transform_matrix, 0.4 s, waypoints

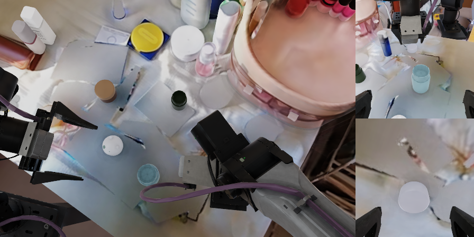R 180 -110 48, 2 1 -100, 99 14 2, 68. L 155 158 156, 3 -95 -31, -100 -3 -3, 87. Camera 112 -25 704, 25 6 -97, 23 -97 0
right matrix: -0.141 0.990 0.018 0.180 0.990 0.141 0.011 -0.110 0.008 0.019 -1.000 0.048; gripper: 0.068
left matrix: -0.016 -0.999 0.032 0.155 -0.307 -0.026 -0.951 0.158 0.952 -0.025 -0.306 0.156; gripper: 0.087

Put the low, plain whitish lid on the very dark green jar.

right matrix: -0.132 0.991 -0.001 0.178 0.991 0.132 -0.006 -0.112 -0.005 -0.002 -1.000 0.017; gripper: 0.065
left matrix: 0.043 -0.999 0.017 0.149 -0.270 -0.028 -0.963 0.156 0.962 0.037 -0.270 0.164; gripper: 0.088
